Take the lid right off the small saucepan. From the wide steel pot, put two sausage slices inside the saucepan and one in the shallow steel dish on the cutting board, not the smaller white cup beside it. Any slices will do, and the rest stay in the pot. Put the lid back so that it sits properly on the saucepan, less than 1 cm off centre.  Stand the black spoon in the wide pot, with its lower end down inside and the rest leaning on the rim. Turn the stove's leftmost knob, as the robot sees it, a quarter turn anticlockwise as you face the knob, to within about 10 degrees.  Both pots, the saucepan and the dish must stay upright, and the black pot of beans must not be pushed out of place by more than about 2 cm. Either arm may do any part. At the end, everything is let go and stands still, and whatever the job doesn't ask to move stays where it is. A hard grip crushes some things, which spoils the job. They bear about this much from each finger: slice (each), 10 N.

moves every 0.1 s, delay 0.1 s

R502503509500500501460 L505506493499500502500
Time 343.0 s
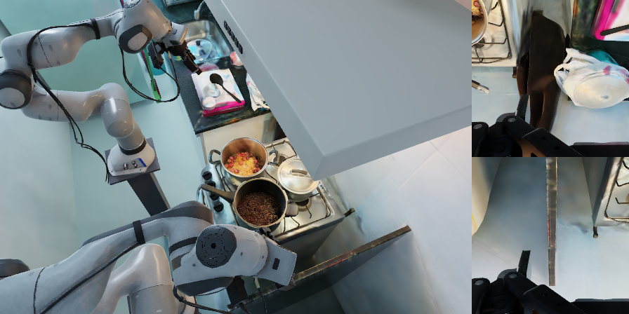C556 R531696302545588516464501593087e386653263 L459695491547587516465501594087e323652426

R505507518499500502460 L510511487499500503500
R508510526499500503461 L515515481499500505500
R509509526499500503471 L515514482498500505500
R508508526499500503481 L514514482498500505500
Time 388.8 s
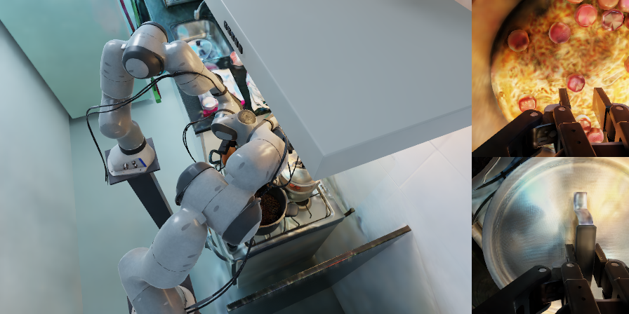C556 R565754410500600500517500599017e489653323 L506789431499600500533500595026e427641448

R500510500
R500515500
R501513500
R501508500
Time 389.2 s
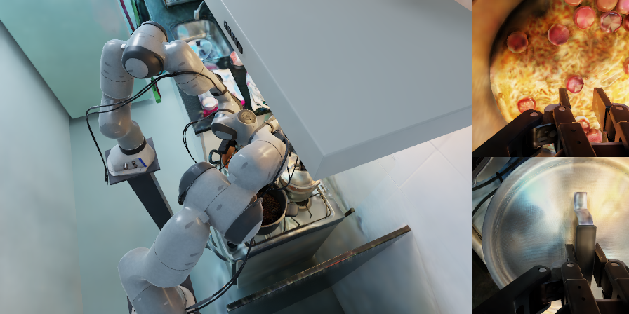C556 R565759410500600500517500598017e490655324 L506789432499600500532500595026e427641448

R500505499
R500507500
R500508499
R501508500
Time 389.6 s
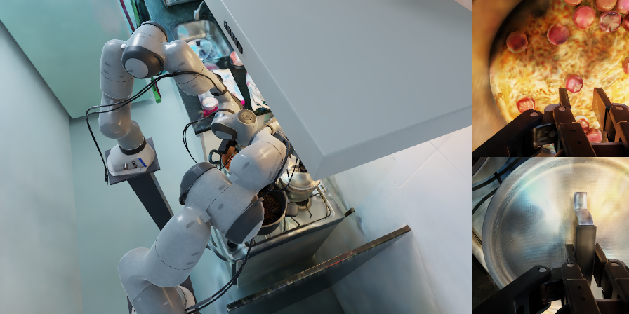C556 R565762410500600500517500598017e490656324 L506789432499600500532500595026e427641448

R500506500
R500503500
hold
hold
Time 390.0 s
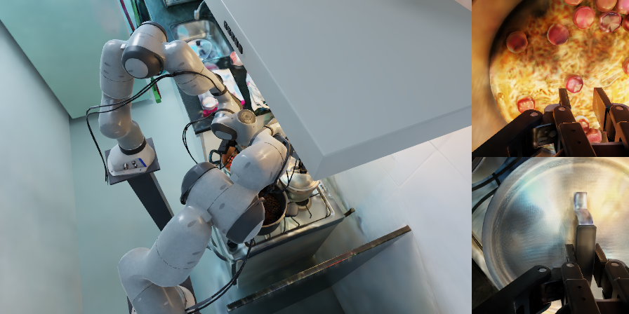C556 R565763410500600500517500598017e491656325 L506789432499600500532500595026e427641448

hold
R500504499 L499506500
R500508499 L498511499
R500510499 L499516499
R500509500 L500515500
R500507500 L501511501
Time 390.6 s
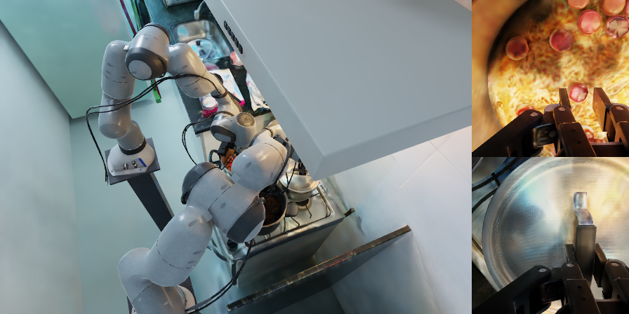C556 R564767410500600500517500598017e491657325 L505794432499600500532500595026e430643448

R500507500 L502509500
R500505500 L502506499
R500503500 L502505499
R499502500 L501502500
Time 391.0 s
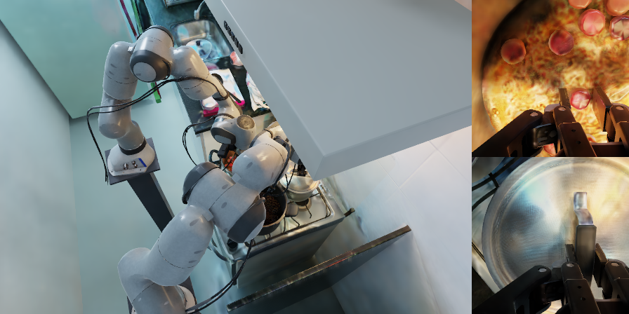C556 R564768410500600500517500598017e491658325 L505797431499600500532500595026e432645448

R499502499
R499502499500500500523 L501501500500500500492
R499502499500500500523 L501501500500500500492
R499502499500500500523 L501501500500500500495
